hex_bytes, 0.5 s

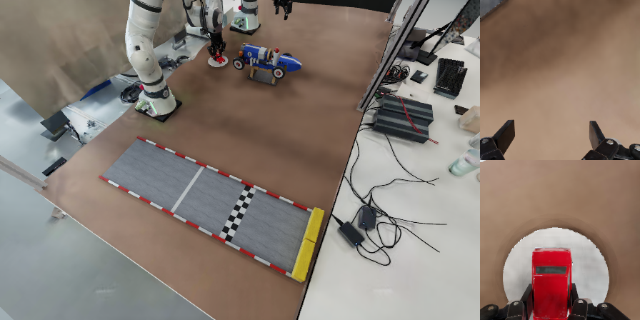R -164 826 1386, -2 100 -2, 74 3 67, 44. L 252 647 1533, 0 100 0, -53 0 85, 87. Camera 869, -1 83 56, 100 2 0

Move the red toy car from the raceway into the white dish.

80380F7F17F47FD803F33800800800800800800011
